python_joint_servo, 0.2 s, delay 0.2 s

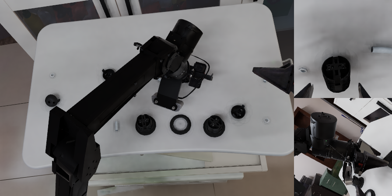R joints 4 96 46 65 -72 71, 357 -124 179, 28 96 4, 49 -11 -86, 49. L joints -34 117 108 -51 -7 169, 425 43 52, 33 -11 -94, 33 94 1, 54. Camera 0 11 849, 40 14 -90, 5 -99 -13
right.servo_j([0.070, 1.683, 0.801, 1.140, -1.263, 1.239])
right.gripper.move(0.049)
left.servo_j([-0.592, 2.047, 1.885, -0.894, -0.126, 2.950])
left.gripper.move(0.054)

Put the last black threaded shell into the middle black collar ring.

right.gripper.move(0.050)
left.servo_j([-0.592, 2.066, 1.866, -0.853, -0.127, 2.951])
left.gripper.move(0.055)
